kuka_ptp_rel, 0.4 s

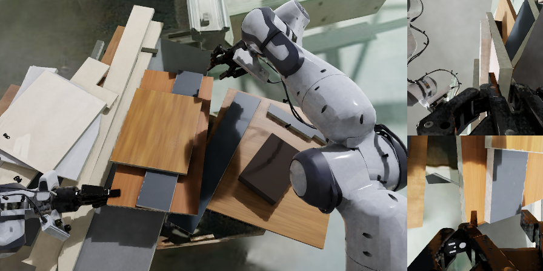R joints 0 59 5 -57 41 114 -2, 786 -123 74, 2 66 -75, 27 72 64, 56. L joints 18 35 8 -131 -67 82 68, 400 223 61, 0 -100 -3, -15 3 -99, 14. Camera 194 -11 913, 39 -5 -92, -12 -99 0

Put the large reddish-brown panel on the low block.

R: PTP_REL {A1 -0.92, A2 -0.07, A3 0.28, A4 -0.25, A5 -0.20, A6 -0.43, A7 -0.81}
R: GRIP(55.2)
L: GRIP(0.0)
